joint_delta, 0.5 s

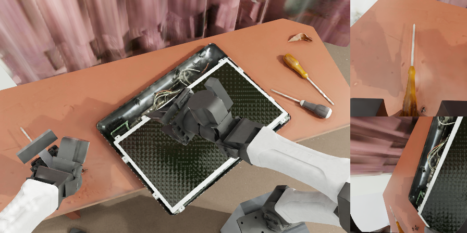R joints 31 67 41 -6 3 83, 298 -88 163, 74 39 -55, -41 -38 -83, 55. L joints -35 88 49 -28 -38 -51, 293 196 48, 60 33 -72, 42 -90 -7, 20. Camera -71 4 973, 41 -15 -90, -35 -94 0

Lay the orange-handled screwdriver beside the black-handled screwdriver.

R500499496504500500506 L423499594561648749480
